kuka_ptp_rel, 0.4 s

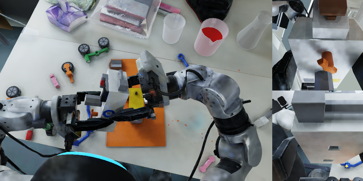R joints -68 -47 22 -7 81 62 59, 212 24 285, -34 93 -13, 88 27 -39, 75. L joints -21 60 19 -38 68 -59 10, 200 38 259, 24 -96 -11, 88 26 -39, 64. Camera 83 -44 682, 37 6 -93, 16 -99 0

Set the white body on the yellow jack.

R: PTP_REL {A1 0.18, A2 -0.08, A3 -0.28, A4 -0.27, A5 0.14, A6 0.23, A7 -0.07}
R: GRIP(76.7)
L: PTP_REL {A1 0.07, A2 0.04, A3 -0.12, A4 -0.12, A5 0.11, A6 0.23, A7 0.08}
L: GRIP(49.5)
